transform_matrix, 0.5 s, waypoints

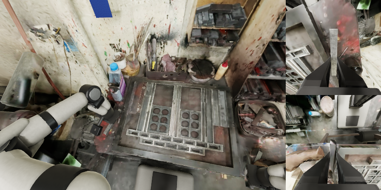R 184 -308 53, -2 0 -100, 3 100 0, 17. L 337 311 52, -2 3 -100, 30 95 2, 16. Camera 123 43 735, 48 17 -86, 17 -98 -10
right matrix: -0.999 0.031 -0.020 0.184 0.031 1.000 -0.002 -0.308 0.019 -0.003 -1.000 0.053; gripper: 0.017
left matrix: -0.952 0.304 -0.025 0.337 0.303 0.952 0.032 0.311 0.033 0.023 -0.999 0.052; gripper: 0.016

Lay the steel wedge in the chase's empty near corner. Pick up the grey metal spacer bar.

right matrix: -0.919 0.393 -0.004 0.200 0.393 0.919 -0.001 -0.274 0.003 -0.003 -1.000 0.063; gripper: 0.000
left matrix: -0.996 -0.061 -0.065 0.330 -0.069 0.989 0.129 0.284 0.056 0.133 -0.989 0.063; gripper: 0.000
